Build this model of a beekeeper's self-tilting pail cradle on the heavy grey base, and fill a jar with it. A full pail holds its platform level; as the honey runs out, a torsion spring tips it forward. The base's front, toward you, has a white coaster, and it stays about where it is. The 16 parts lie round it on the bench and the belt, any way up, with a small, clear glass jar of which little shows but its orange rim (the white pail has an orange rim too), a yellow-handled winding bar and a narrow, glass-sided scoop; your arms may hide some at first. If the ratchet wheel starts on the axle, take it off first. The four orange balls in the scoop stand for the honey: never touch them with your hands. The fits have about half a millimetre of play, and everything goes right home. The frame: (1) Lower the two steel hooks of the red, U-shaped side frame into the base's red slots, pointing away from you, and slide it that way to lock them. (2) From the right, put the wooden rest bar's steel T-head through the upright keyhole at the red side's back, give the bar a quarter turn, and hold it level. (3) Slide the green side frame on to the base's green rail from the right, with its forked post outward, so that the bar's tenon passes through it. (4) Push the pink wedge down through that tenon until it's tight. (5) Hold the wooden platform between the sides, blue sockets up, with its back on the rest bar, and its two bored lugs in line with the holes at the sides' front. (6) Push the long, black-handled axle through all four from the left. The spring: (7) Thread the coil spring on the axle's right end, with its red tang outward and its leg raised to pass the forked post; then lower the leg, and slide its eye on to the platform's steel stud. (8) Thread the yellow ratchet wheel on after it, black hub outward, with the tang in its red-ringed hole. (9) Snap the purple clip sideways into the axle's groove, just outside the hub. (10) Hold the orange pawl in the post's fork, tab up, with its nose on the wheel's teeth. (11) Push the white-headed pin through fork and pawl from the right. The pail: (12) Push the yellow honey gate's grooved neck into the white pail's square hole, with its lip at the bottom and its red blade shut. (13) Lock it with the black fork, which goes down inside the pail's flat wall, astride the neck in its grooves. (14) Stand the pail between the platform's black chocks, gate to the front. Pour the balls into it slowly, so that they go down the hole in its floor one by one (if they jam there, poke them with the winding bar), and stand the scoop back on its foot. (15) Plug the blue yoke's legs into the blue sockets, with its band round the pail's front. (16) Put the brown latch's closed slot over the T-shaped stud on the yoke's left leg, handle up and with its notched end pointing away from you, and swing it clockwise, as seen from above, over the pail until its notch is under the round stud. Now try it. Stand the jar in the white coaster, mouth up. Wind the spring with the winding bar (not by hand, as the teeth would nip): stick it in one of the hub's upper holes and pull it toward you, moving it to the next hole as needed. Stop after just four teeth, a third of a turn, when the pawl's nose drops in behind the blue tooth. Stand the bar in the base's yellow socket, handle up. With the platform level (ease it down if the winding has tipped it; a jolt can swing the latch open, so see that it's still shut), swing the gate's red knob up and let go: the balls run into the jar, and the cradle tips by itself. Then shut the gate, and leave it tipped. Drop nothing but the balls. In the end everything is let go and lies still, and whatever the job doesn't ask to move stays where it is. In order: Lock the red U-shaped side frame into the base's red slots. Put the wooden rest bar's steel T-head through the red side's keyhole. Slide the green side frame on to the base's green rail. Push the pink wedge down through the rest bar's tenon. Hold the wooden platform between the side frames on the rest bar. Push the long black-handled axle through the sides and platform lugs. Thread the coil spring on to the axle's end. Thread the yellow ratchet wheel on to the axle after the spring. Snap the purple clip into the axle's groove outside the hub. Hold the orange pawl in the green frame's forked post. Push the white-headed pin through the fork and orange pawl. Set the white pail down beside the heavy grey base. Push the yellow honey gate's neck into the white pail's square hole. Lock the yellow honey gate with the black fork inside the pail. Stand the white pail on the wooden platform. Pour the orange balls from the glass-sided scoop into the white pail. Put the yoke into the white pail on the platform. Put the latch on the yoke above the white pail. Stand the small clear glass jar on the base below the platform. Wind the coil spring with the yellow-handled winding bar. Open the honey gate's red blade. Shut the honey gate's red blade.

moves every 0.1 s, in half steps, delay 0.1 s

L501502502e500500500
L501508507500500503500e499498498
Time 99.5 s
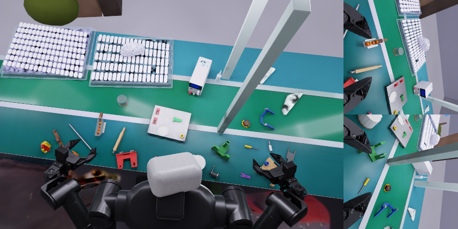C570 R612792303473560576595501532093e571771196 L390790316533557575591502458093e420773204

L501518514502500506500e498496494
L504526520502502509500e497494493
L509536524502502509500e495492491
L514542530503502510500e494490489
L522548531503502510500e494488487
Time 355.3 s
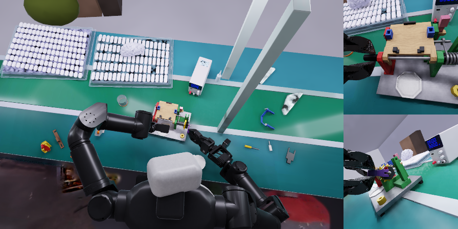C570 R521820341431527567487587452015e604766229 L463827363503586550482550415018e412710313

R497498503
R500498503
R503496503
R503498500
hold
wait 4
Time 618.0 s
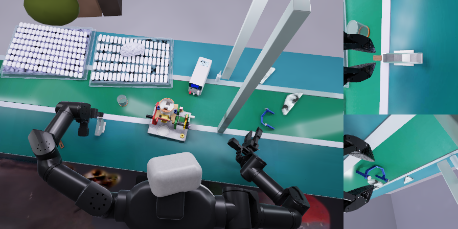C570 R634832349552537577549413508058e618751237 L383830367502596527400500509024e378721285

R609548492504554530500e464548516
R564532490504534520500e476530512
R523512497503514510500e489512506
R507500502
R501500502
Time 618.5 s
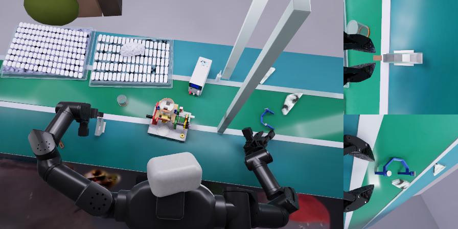C570 R648839348564544563562422492058e612759239 L383830367502596527400500509024e378721285

hold
hold
hold
R500500500500500500465
R498500501500500500465
R498500501500500500473
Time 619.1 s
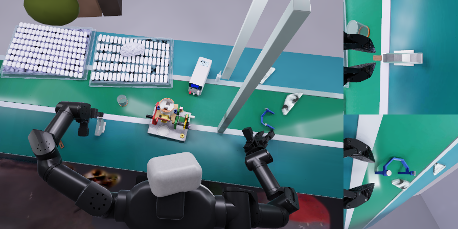C570 R649839348564544563562422492042e612759239 L383830367502596527400500509024e378721285

R500500500500500500490
hold
hold
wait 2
R508506507
R514512514498502501500
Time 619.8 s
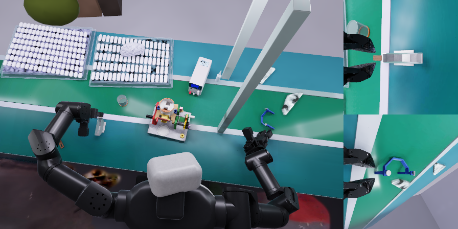C570 R649840348564544563562422492024e612759240 L383830367502596527400500509024e378721285

R518512519
R511506517
R513508516
R514512517
R518514519
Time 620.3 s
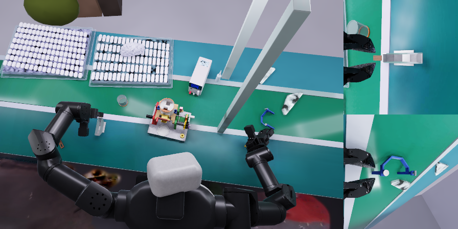C570 R653842352564545562563423492024e610760243 L383830367502596527400500509024e378721285

R513510516
R507506512
R509506511
R505504506500500500476
R500502503500500500476
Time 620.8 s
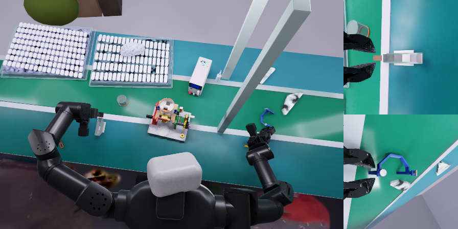C570 R656844355564545562563422491016e608762247 L383830367502596527400500509024e378721285

R497502503500500500484
R497502503500500500491
R497502500500500500491
R497500500500500500491
R497488500
R497476500
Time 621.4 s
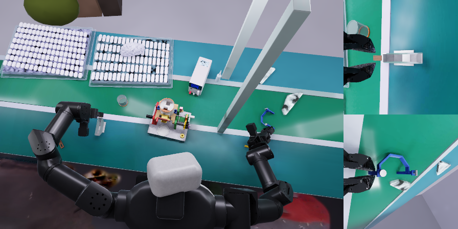C570 R656844355564545562563423491010e609762247 L383830367502596527400500509024e378721285

R501466502
R503466503
R500466503
R500466503
R501470502
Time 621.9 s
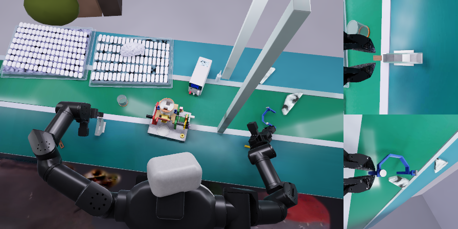C570 R656837355564545562563423491010e612759245 L383830367502596527400500509024e378721285

R501482502
R501492502
hold
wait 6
R496500498e500500497
R487502490501498502491e503498487
